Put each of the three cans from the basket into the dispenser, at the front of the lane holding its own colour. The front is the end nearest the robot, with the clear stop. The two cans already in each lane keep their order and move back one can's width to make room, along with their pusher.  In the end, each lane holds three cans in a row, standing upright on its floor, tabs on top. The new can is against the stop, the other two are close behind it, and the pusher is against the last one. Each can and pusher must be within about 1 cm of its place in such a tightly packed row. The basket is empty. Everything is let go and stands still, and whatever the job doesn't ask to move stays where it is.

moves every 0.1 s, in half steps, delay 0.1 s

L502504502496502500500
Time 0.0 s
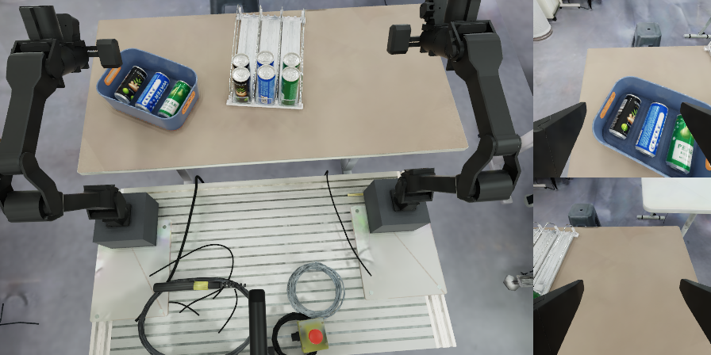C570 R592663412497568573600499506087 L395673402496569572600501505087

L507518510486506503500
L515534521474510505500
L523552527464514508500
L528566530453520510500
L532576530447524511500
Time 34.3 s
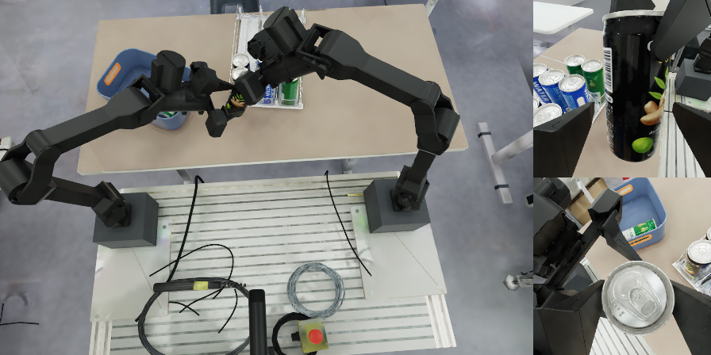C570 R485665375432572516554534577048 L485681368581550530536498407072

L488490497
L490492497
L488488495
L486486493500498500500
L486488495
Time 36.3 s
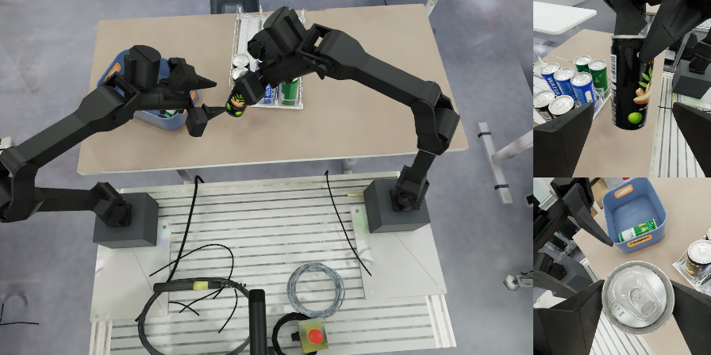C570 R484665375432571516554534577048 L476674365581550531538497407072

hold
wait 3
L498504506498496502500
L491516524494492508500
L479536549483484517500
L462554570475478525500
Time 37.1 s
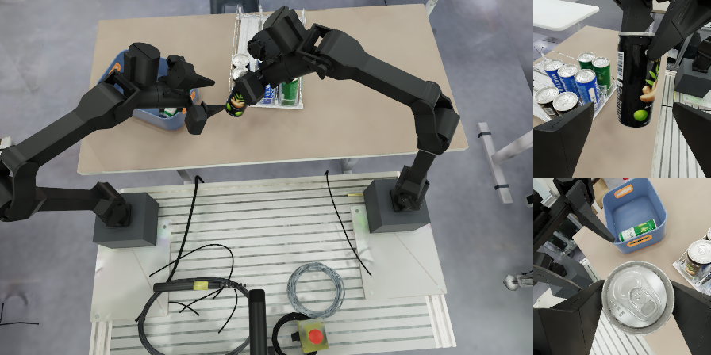C570 R484665375432571516554534577048 L474677369576556533542495410072

L446570583466474530500
L429580586460470534500
L414586584454468536500
L402586575450468533500
L391584562448468529500
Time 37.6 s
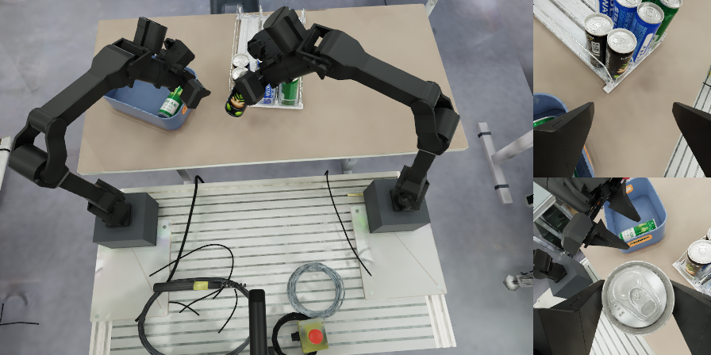C570 R484665375432571516554534577048 L455697389548585524567482428072

L389578546447468525500
L392568532449472521500
L401558521453476518500
L419546510461480512500
L440532505470484508500
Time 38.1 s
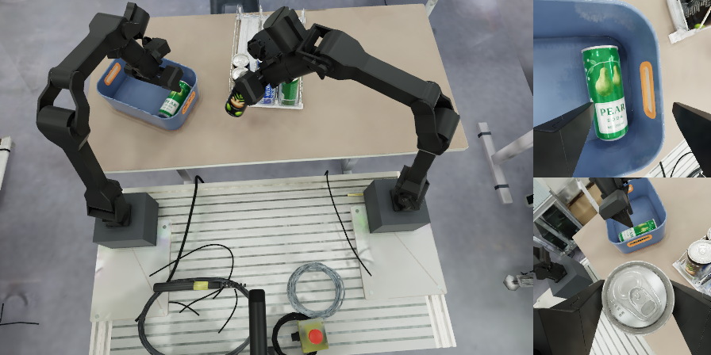C570 R484665375432571516554534577048 L429712396529595494585471457072

L464518502482490503500
L486506501494496502500
hold
hold
hold
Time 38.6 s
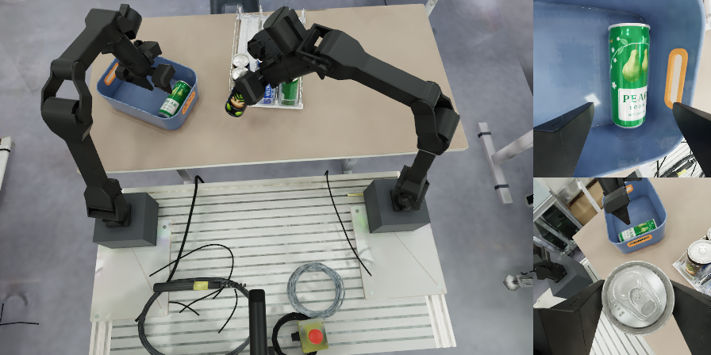C570 R484665375432571516554534577048 L425714396528595488587470462072

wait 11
R496506506502498496490
R487524519509492488490
R478548537517484479490
R473574555522478469490
R471588561522474465490
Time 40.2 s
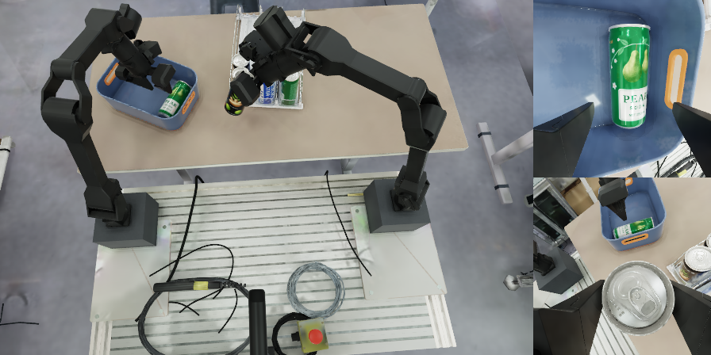C570 R479676382442580516547517587048 L425714396528595488588470462072

R477592559522470465490
R483590553520470467490
R492576542515474473490
R497550526509484482490
R499520512502494494490
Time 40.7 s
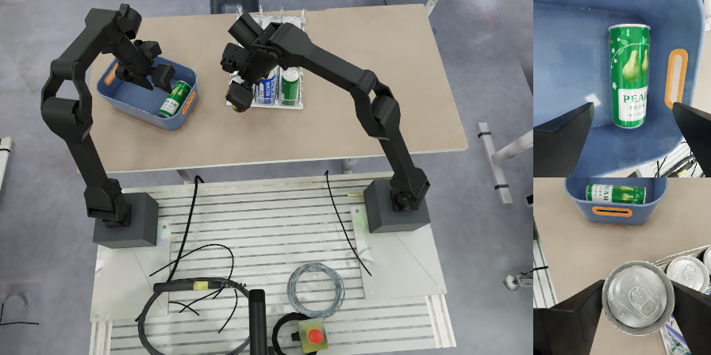C570 R477694391457589515529497596048 L425714396528595488588470462072

hold
hold
hold
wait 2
R503502510 L502506500500500502500
R505502520 L506514500502500506500
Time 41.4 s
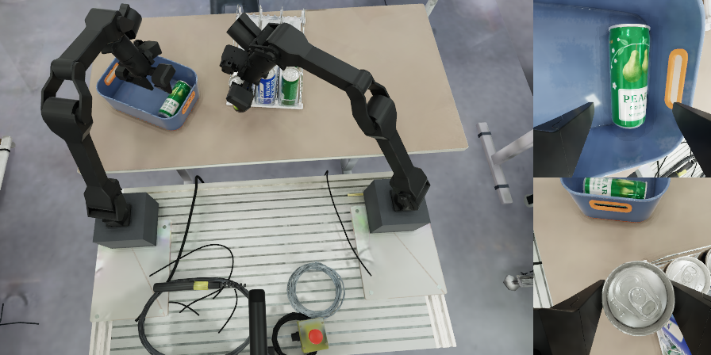C570 R477694392457589515529498596048 L425715396527596488588471462072

R507502528502502502490 L508518498504502506494
R506504530 L508518498504502504494
R505504528504500504490 L506516498
R504500530506500504490 L504518500
R504502534506502504490 L504518500
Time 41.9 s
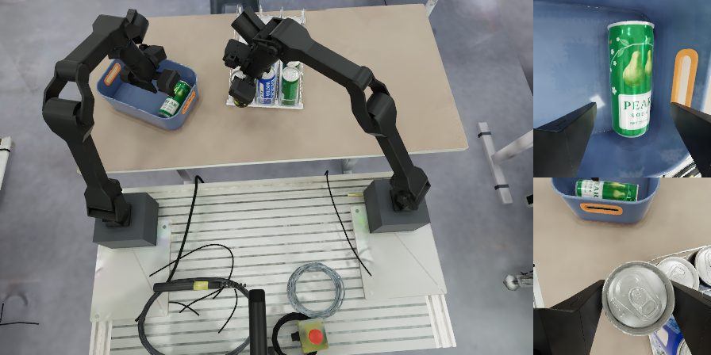C570 R478695398454587516528498596048 L427719396524596490588474461066

R504498534506502504490 L504518500
R504500534508502502490 L504518498
R502498530512502501490 L504518500
R500500530514502499490 L506520498
R498502530516502497490 L506518498
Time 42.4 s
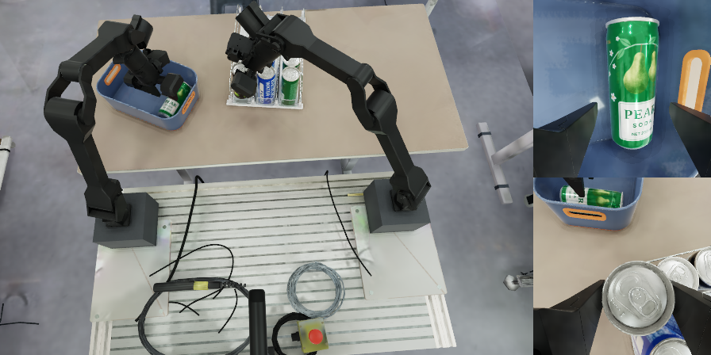C570 R477695405453585523529491595048 L428724395524596490588474461066

R499508526512502497490 L506518498
R499516520508502496490 L506518498
R497524512504502496490 L504520498
R496530506500502494490 L504520498
R494530502500502494490 L506520498
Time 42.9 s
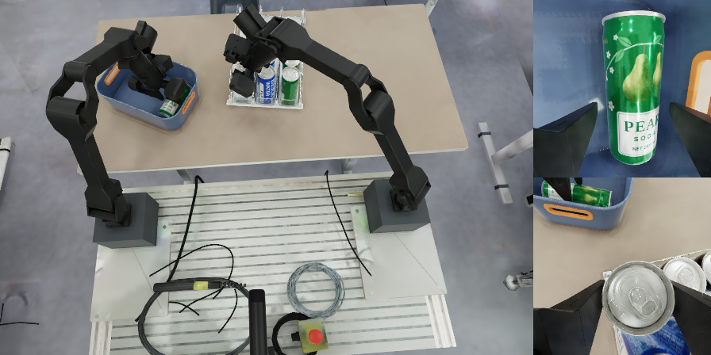C570 R476700407456586527529485595048 L429728395524596490588474461066

R494526500500502494490 L506518498
R494528496498500494490 L504518498
R494528496 L504518500
R498522498498500496490 L504514500
R498516498 L502510498
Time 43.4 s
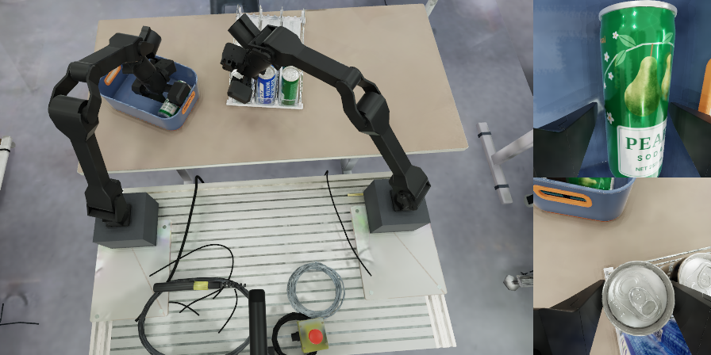C570 R475706406459587526528485595048 L430732395524597490588474461066

R500506500498500500515 L502504498500500502460
R502506500498500500514 L500502500500500502460
R500502502500500500514 L500500500500500500460
L500500500500500500460
L500500500500500500460
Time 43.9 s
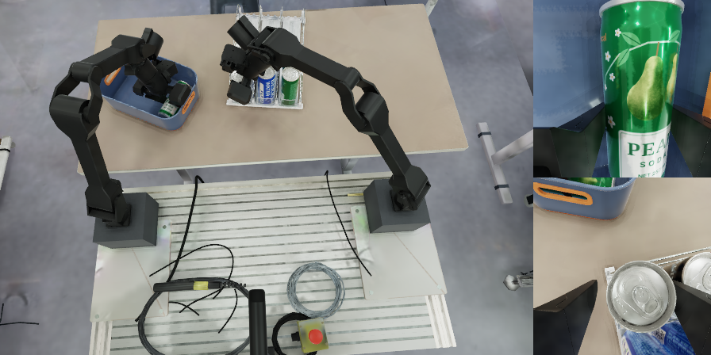C570 R475706406459587526528485595061 L430733395523597490588474461048

L500500500500500500460
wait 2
R500492498 L496486500
R500482498500500502500 L492472500
R500482500 L492466504
R498482498502500504500 L492468504
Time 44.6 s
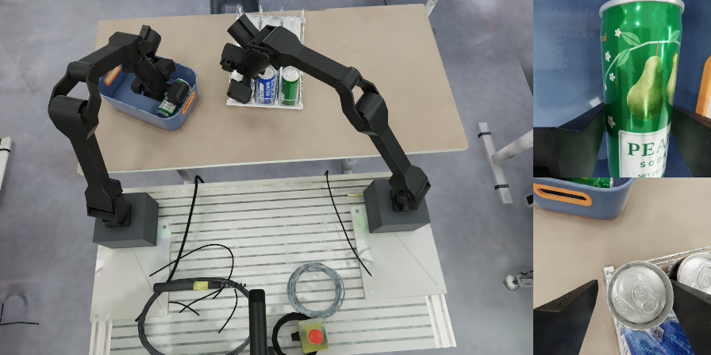C570 R475704407459587527529484595061 L429728395523597489589474461048

R500484498 L492470504
R500486496500498504500 L492468502
R498484498 L492468504
R498482496 L494472504
R500464496504500508500 L498442502514502493490
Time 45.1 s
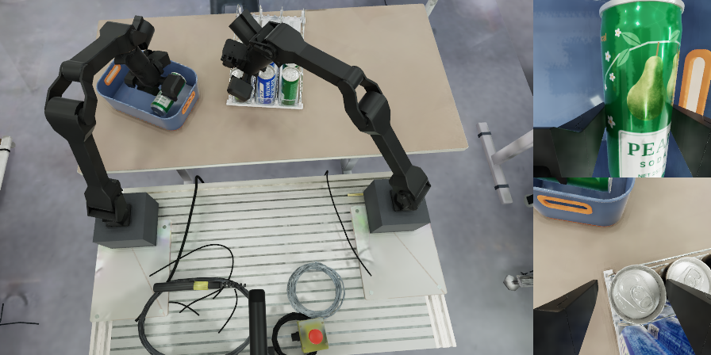C570 R475701407457586527529485595061 L427722395523597489589474461048

R498444492505498512500 L500406504529502487490
R501450488501500512500 L502418502527502489490
R501470482496502508500 L500452502516502493490
R503484480492504506500 L500472500510502497490
R503484478494504506500 L502468500510502495490
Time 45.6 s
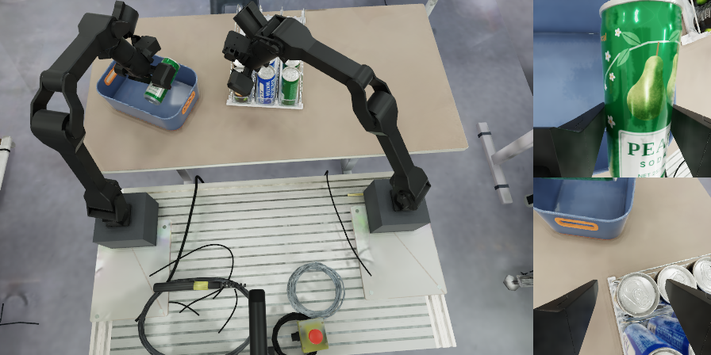C570 R476692404451583527531488594061 L427707396530595505586475456048

R505482478494504506500 L502466502512502495490
R505482480494504506500 L502468502510502495490
R503482480494504506500 L500468502512500497490
R501488484496502504500 L500476502508500498490
R503488482494504504506 L502488500
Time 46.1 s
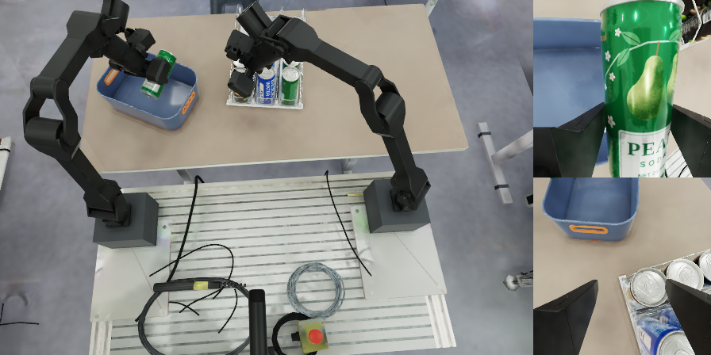C570 R477688400449582525536494593061 L428700397533593513585476453048

R505482478492504506506
R505478476492506508500
R505478476492506508500
R505480476492506506500
R503480476494504506500
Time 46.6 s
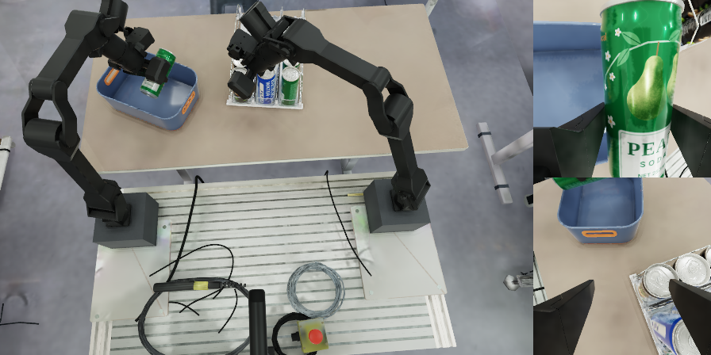C570 R478684395446581522541502591067 L428700397533593513585476453048

R503480476494504508500
R505482476492504508500
R505480474492506508500
R507478474492506506500
R505480476492506506500
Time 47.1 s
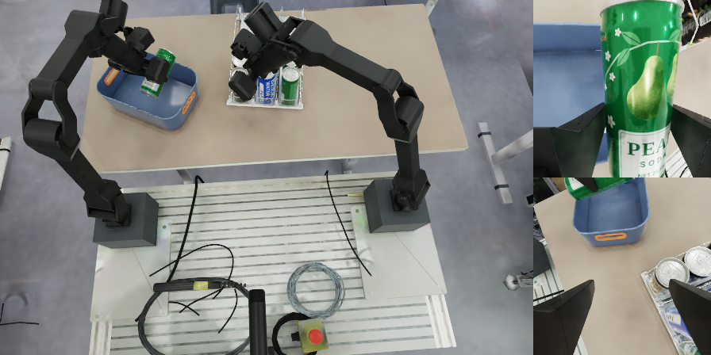C570 R479679389443579520545510589067 L428700397533593513585476453048

R505482478492504506500
R505482478492504506506
R503480476492504508506
R505480476492506508500
R507480476494506506500
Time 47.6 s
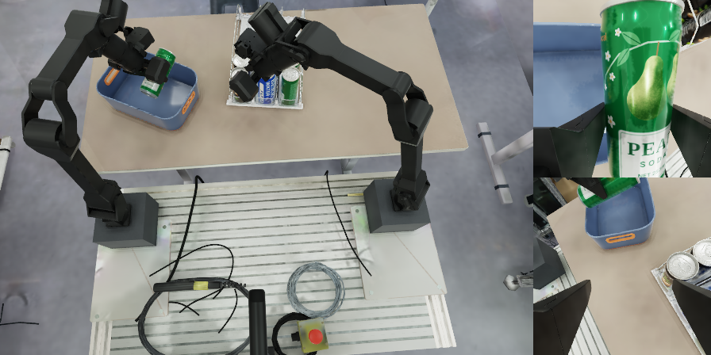C570 R481674384439577518549519585073 L428700397533593513585476453048

R505482478494504506500
R503482480494504506500
R503488484494504504500
R503488484496502504500
R505488486496502504500
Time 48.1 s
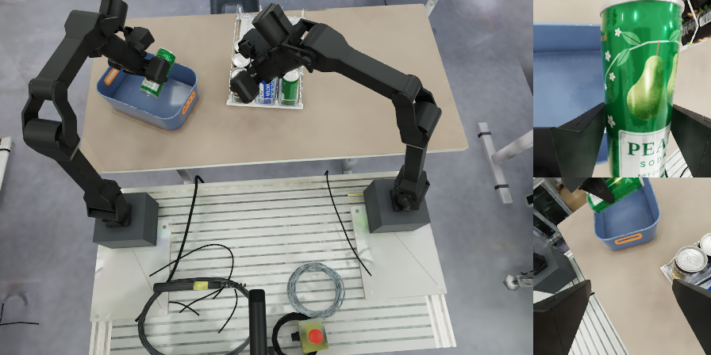C570 R482671380437576516551524583073 L428700397533593513585476453048

R505490488496502504500
R503490488496504504500
R501488488
R503490488496502502500
R503490490
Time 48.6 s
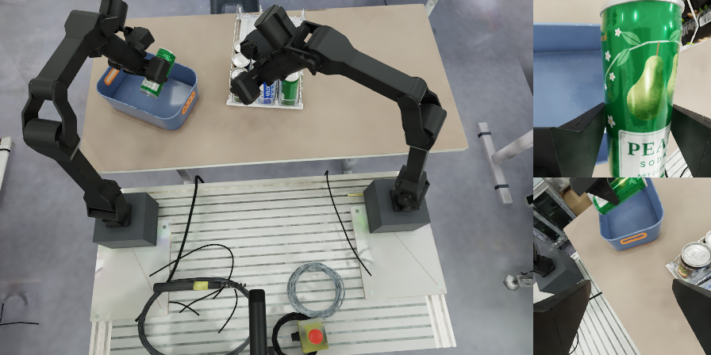C570 R483669378436575516552527581073 L428700397533593513585476453048

R502492492498502504500
R503492490
R503492490498502502500
R502490492498502502500
R500492492
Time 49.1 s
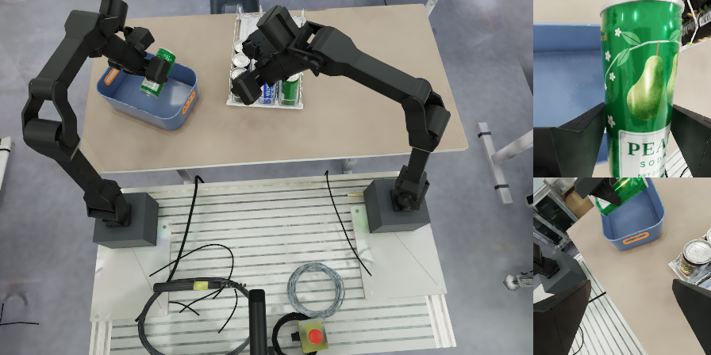C570 R483667376435575515553530579073 L428700397533593513585476453048

R503494490496500502500
R502492492498502504500
R502492492
R501492490498502502500
R500494492
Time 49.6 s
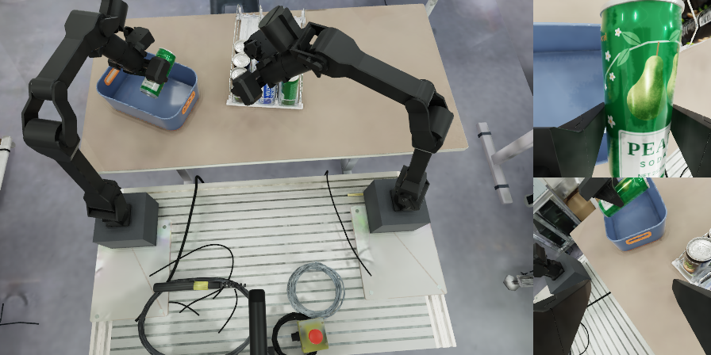C570 R484666375434574515554533578073 L428700397533593513585476453048

R502494496
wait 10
L504500502
L512502503504502498490
L528504503510506497490
L542506504516510495490
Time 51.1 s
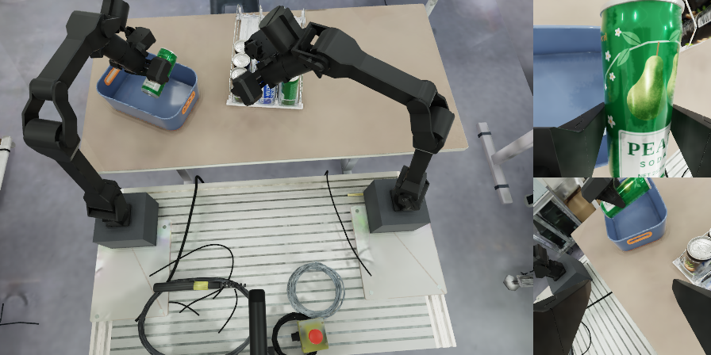C570 R484665374434573515554533577073 L430700398534593515584477450048

L554506503520514493490
L564502499524516491490
L574502496527518489490
L583500488529520487490
L587498481529520483490
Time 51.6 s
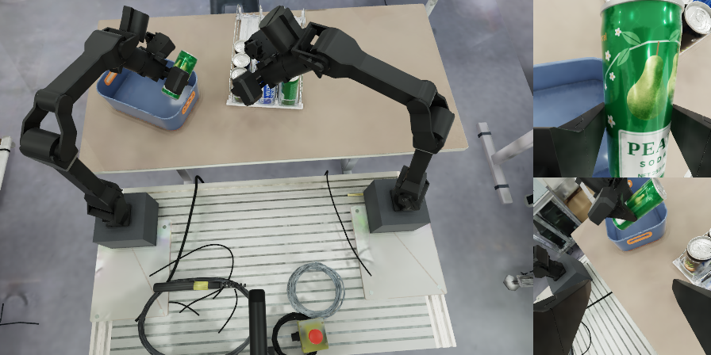C570 R484665374434573515554533577073 L449702397546584529572483433048

L590496471529522481490
L588492463529524479490
L584488454529524479490
L579486444527524477490
L573484440527522477490
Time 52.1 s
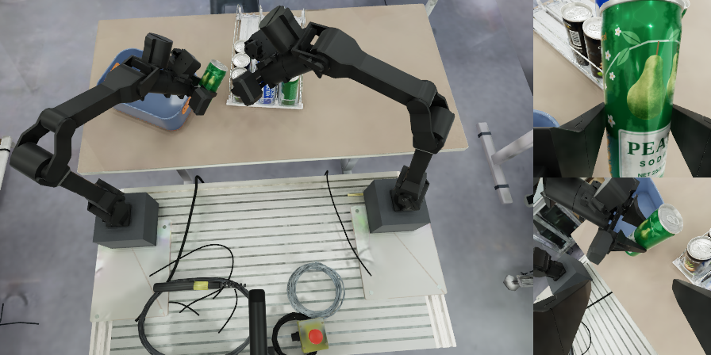C570 R484665374434573515554533577073 L468701387564567536557490418048

L563484437525522477490
L553482437521520479490
L543484440517518481490
L535486444515516483490
L524486453513514485490
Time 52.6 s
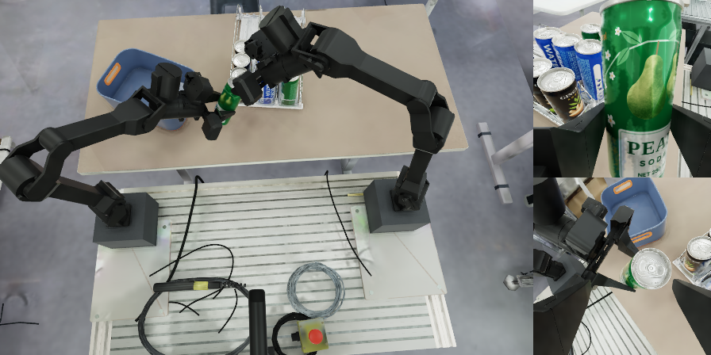C570 R484665374434573515554533577073 L482697371582547533540497408048

L516490465509510488490
L509492478506506492490
L504496492
hold
hold
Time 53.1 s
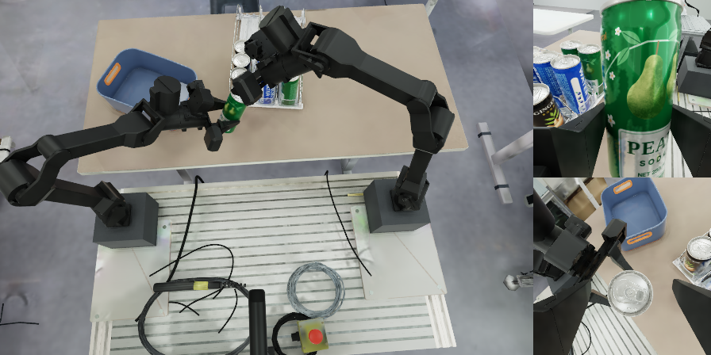C570 R484665374434573515554533577073 L484695367585542532536498407048

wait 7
L504490502
L508478502
L510476505
L510476505
L510476505
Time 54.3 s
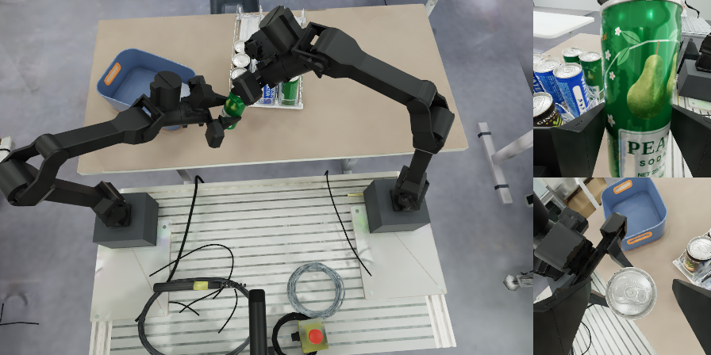C570 R484665374434573515554533577073 L486691368585542532536498407048

L510472505
L510478503
L510476503
L512476505
L508484504
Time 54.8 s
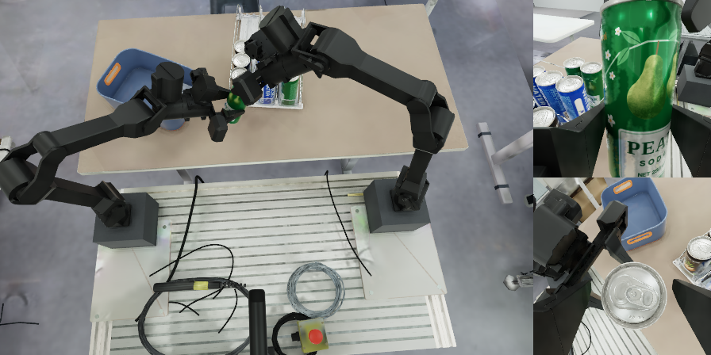C570 R484665374434573515554533577073 L488684369585542532536498407048

L504490500
L502496500
R498500500500500500460 L502496500
R500498502500500502460
R500500500500498500460
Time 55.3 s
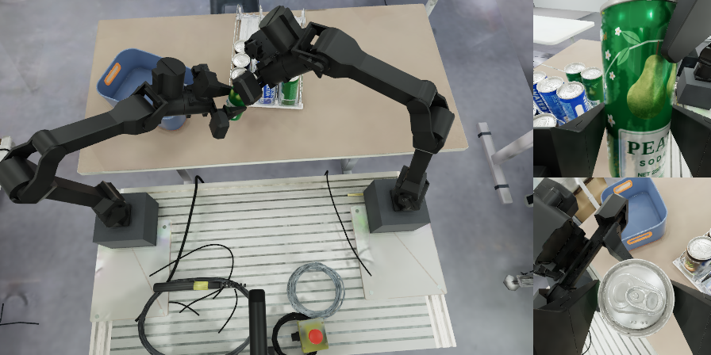C570 R483665374433573515554533577048 L489683370585542532536498407048

R500502500500500500460
R500502500500500500460
R500500500500500500460
L500500500500500500525
L500500500500500500525
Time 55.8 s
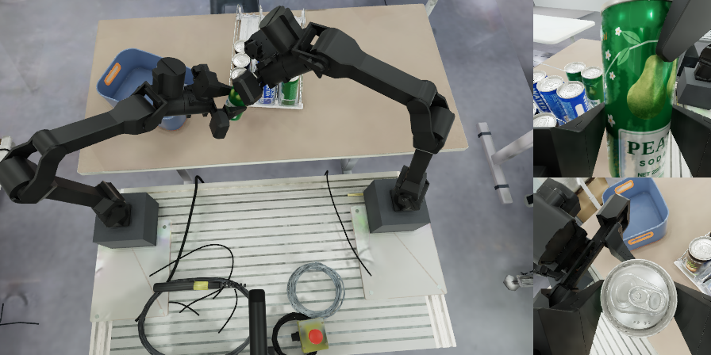C570 R484666374434573515554533577048 L489683370585542532536498407058

L500500498500500500524
hold
L500504500
hold
hold
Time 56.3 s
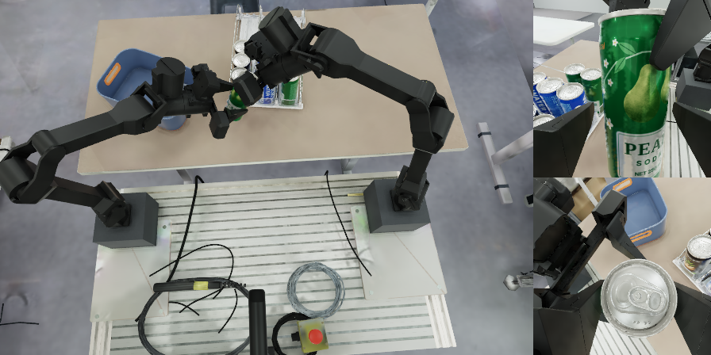C570 R484666374434574515554533577048 L489683369585542532536498407072

hold
L492494498
L482486495
L478482491
L480482493
L480484493
L478482491
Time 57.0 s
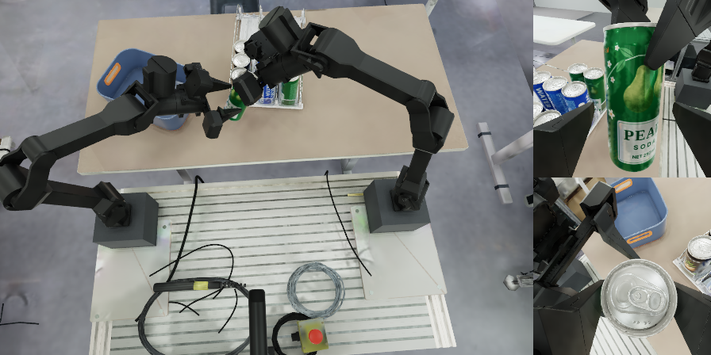C570 R484666374434574515554533577048 L484679368585542532536498407072

L479480489500498500500
L478482491
L480482493500496500500
L480482495
L482486493
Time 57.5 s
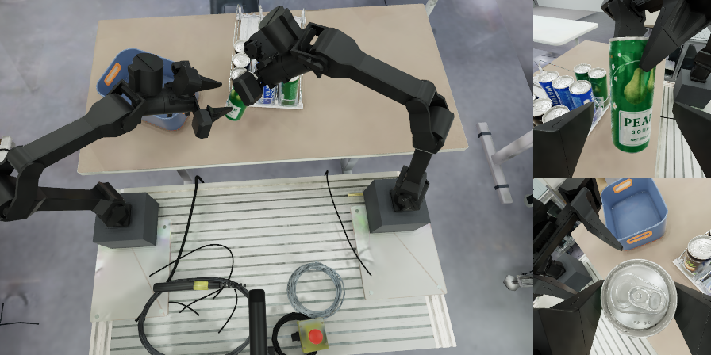C570 R484666374434574515554533577048 L479675366584542534538498408072

L484486493500498498500
L490490495
L492492498
L490492495
L488490495500498500500
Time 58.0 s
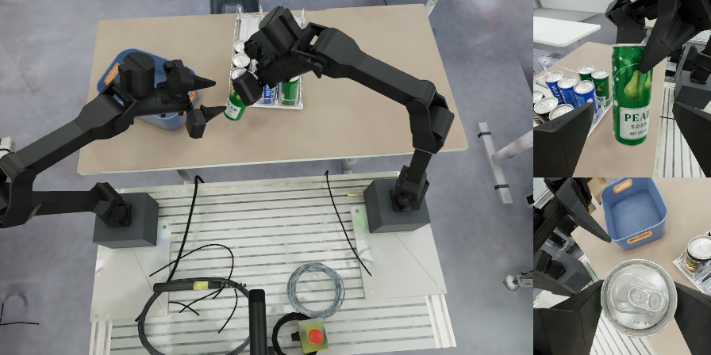C570 R484666374434574515554533577048 L476673365584542535539498408072

L490488495
L492490496
L492492498
L492494498500498500500
L492492498
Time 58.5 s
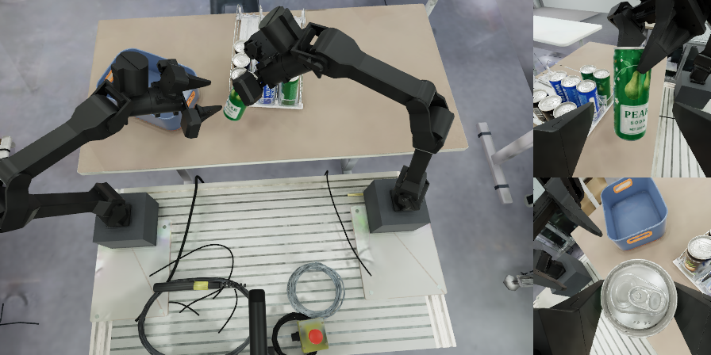C570 R484666374434574515554533577048 L474671364583542536541498409072

L494494498
L494492498
L494494498500498500500
L492492496
L492492498
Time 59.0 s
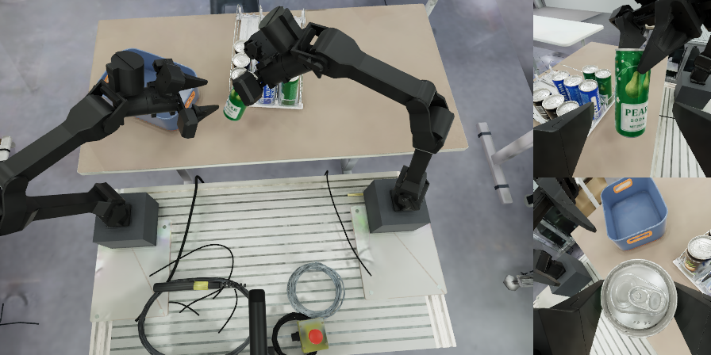C570 R484666374434574515554533577048 L473670364583542537541498409072

L492492498
L494492498
L496494496500498500500
L498496500
hold
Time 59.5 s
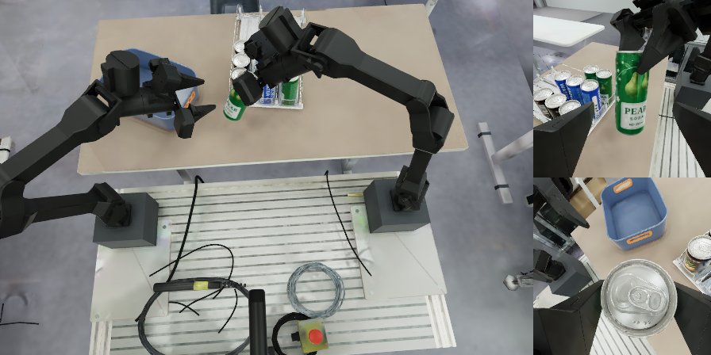C570 R484666374434574515554533577048 L471668363582542538543498410072

hold
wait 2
R506506504502498498490
R521524519507496490490
R540546534515490481490
R560566547520486471490
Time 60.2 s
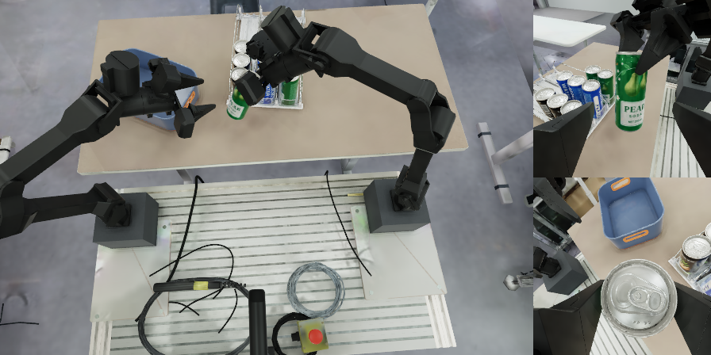C570 R489672379439578516553524582048 L471668364582542538543498410072

R573576554520482467490
R580578548520478465490
R582576542516478467490
R576568532512478471490
R561550521507482476490
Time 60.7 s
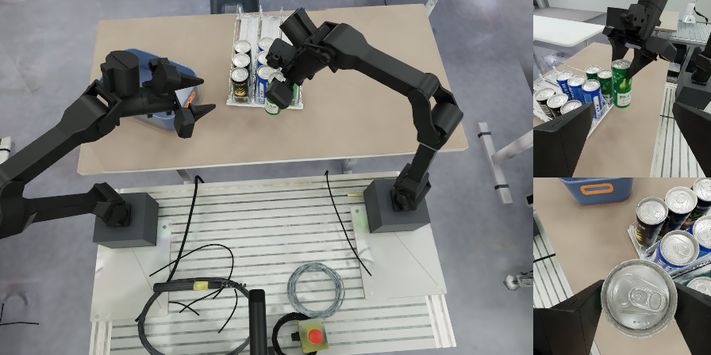C570 R508689389458589518539500592048 L471668364582542538543498410072

R539532512505488484490
R516514503502494494490
R504504500
hold
hold
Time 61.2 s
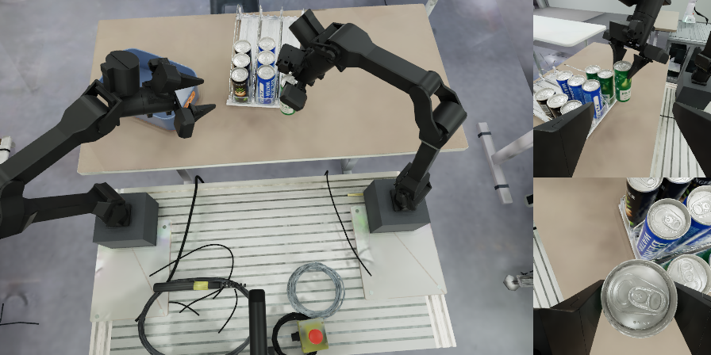C570 R511692389461591517535497594048 L471668364582542538543498410072

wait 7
R501502510
R503502520
R505502528
R505500528502502498490
R503498528504502498490
